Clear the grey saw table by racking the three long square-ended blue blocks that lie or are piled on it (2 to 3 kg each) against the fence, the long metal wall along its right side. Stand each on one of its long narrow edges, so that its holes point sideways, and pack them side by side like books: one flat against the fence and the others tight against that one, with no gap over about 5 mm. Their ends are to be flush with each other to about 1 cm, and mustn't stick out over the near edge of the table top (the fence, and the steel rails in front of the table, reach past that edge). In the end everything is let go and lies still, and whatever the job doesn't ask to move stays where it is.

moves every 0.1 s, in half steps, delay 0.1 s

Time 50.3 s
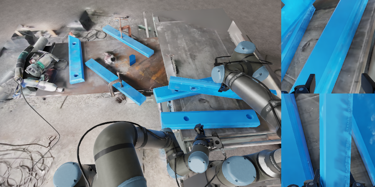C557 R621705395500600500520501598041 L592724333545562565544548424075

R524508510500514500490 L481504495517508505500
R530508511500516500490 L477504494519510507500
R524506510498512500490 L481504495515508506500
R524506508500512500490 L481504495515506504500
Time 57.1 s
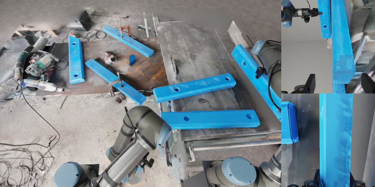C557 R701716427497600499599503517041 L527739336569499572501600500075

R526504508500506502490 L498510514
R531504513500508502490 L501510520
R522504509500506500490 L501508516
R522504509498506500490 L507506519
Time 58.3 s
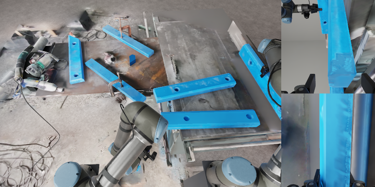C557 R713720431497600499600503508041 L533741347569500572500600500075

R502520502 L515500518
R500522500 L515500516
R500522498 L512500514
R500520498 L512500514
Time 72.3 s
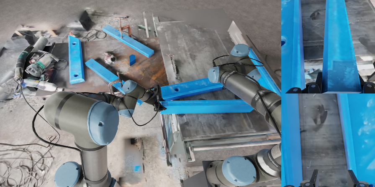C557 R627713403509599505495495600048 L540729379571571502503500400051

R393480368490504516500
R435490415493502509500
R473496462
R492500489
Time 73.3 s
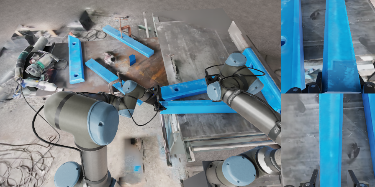C557 R608710381500600500498500600049 L540729379571571502503500400051

R498534498500500500529
R498526498500500500515
R498524498
R497528496
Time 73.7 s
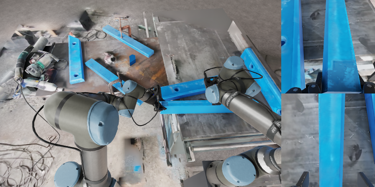C557 R608715381500600500498500600078 L540729379571571502503500400051

R497534496
R498526498
R498524500
R498524500
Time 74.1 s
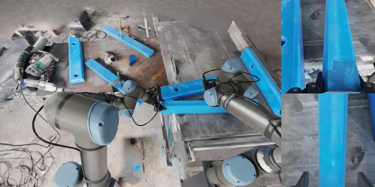C557 R607719381500600500498500600078 L540729379571571502503500400051

R500526498
R500522498
R500520498
R500520500
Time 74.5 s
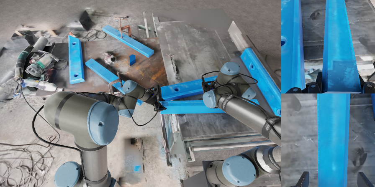C557 R607723380500600500498500600077 L540729379571571502503500400051

R500516500
R500514500
R500512500
R500514500
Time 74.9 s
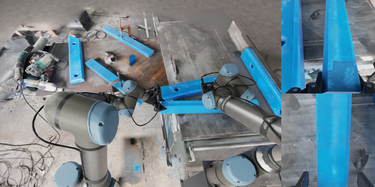C557 R607726381500600500498500600077 L540729379571571502503500400051

R500512500
R500512498
R500510500
R500510500
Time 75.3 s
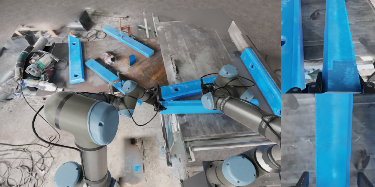C557 R607728380500600500498500600077 L540729379571571502503500400051

R500508500
R502508498
R502508498
R500508500
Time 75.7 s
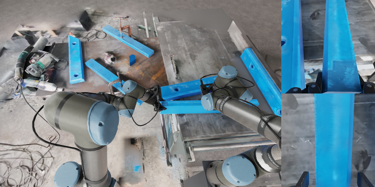C557 R607729380500600500498500600077 L540729379571571502503500400051

R500506500
R500506500
R500506500
R500508500
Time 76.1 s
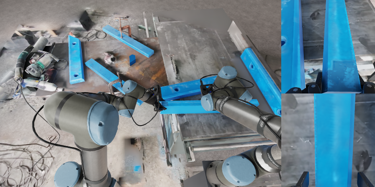C557 R607730380500600500498500600077 L540729379571571502503500400051

R500508500
R500508498
R500506500
R500506500
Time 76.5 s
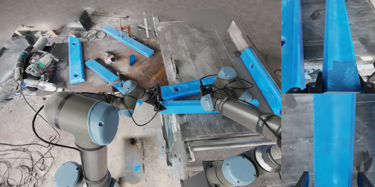C557 R607731380500600500498500600077 L540729379571571502503500400051

hold
hold
hold
hold
R502500498498500500460 L500500500500500500524
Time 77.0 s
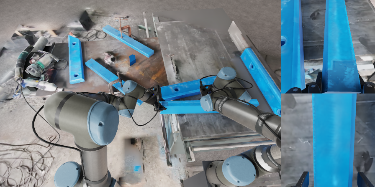C557 R607732381500600500498500600077 L540729379571571502503500400051

R502500498498500500460 L500500500500500500524
R500500500500500500460 L500500500500500500524
R498500502500500500460 L500502498500500500520
R500500500500500500460 L500504498500500500508
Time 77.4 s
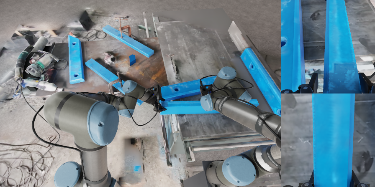C557 R607732380500600500498500600051 L540729379571571502503500400071

R501496496500500500460
R499494504502500500460 L500504498
R500500500 L500500500
R500500500500500500490
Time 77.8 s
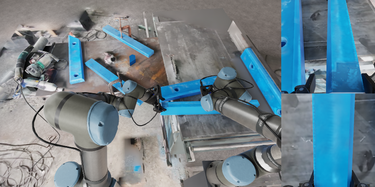C557 R608732379500600499498501600051 L540729379571571503503501400074

hold
hold
hold
hold
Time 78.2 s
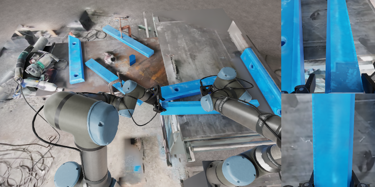C557 R608732380500600499498501600051 L540729379571571502503500400074

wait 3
R500488500 L492492499
R500476500 L486486500
R498464502 L480482499
R497460509 L479482497
R497470507 L483488497
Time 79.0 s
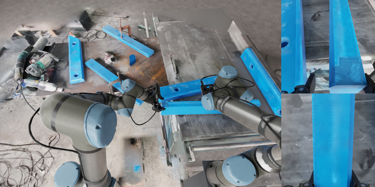C557 R608728378501600498498502600051 L537726379571571503503501400074

R497470509 L484488499
R497468507 L484488499
R497460509 L479482497
R497460507 L479482497
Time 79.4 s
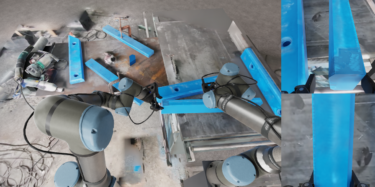C557 R608723378501600498498502600051 L534723379571571503503501400074

R497470509 L484488499
R497470507 L484488499
R497468507 L483488497
R497460507 L479482497
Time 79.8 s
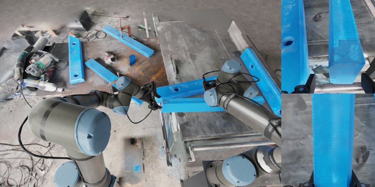C557 R608718379501600498498502600051 L531720379571571503503501400074

R497460507 L479484497
R497470507 L484488499
R497482507 L489494498
R497492507 L491496497
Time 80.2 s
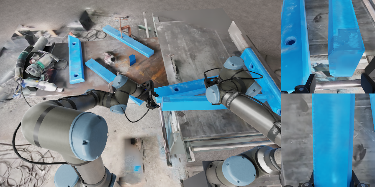C557 R608714379501600498498502600051 L529717379571571503503501400074

R497494507 L491496497
R497494507 L492496499
R497494507 L494496499
R497494507 L494496499
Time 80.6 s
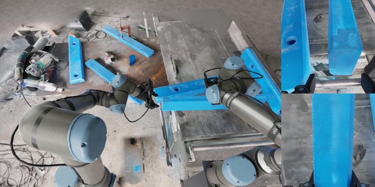C557 R608714379501600498498502600051 L528716379571571503503501400074

R497494507 L494496499
R497494507 L494498499
R497494507 L494498499
R497494507 L494498499
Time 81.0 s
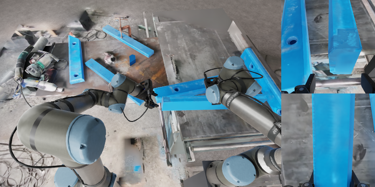C557 R608714379501600498498502600051 L527715379571571503503501400074

R497494507 L493498497
R497494507 L495498497
R497494507 L495498497
R497494507 L496500499
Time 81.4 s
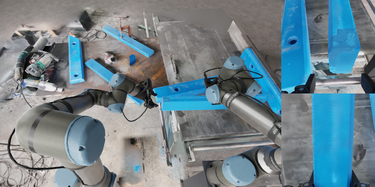C557 R608714379501600498498502600051 L526714379571571503503501400074

R497494507 L494498499
R497494507 L494498499
R497494507 L494498499
R497494507 L496500499
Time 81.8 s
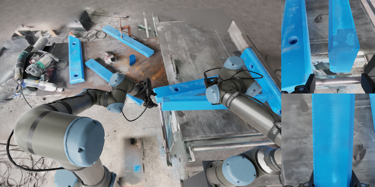C557 R608714379501600498498502600051 L525714379571571503503501400074

R497494507
R497494507
R497494507
R497494507
R497494507
R497494507
R497494507
R497494507
R497494507
R497494507
R497494507
R497494507
R497494507
R508494513504506501490 L500504500506500501500
R519494517504512501490 L500508502512498502500
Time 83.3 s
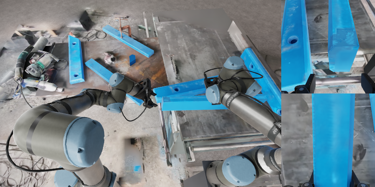C557 R608714379501600498498502600051 L525714379571571503503501400074

R526494524504518501490 L498512502516498501500
R522494521502514500490 L500510502512498502500
R522494521502514500490 L498510500512500502500
R524494520502514500490 L500510502512498502500
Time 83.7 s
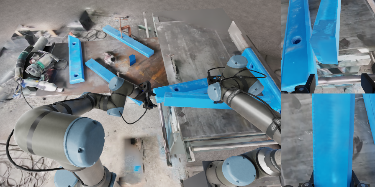C557 R613714381500600498507501600051 L524715379570571510504509401074

R528494522504518501490 L498512500514498502500
R522494521504514501490 L500512502512498502500
R522494521502514502490 L500510500513498504500
R522494523502514500490 L500512502513498504500
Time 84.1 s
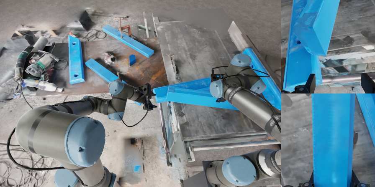C557 R617714383500600499516501599051 L524717379569571517505518402074

R526494524502516500490 L500512500514498502500
R521496519502514500490 L500512502512500502500
R522494521502514502490 L500510500512500502500
R524494520502514502490 L500510502514498502500
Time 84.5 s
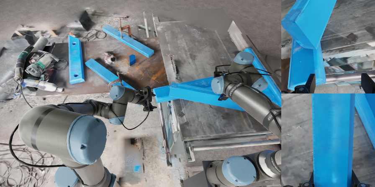C557 R622714386500600498525501597051 L524718380568570523506527404074

R528494524504516499490 L498512502516498501500
R522494521504514499490 L500510502512498502500
R522494521504514499490 L500510500512498502500
R524494522502514502490 L500510500512498502500
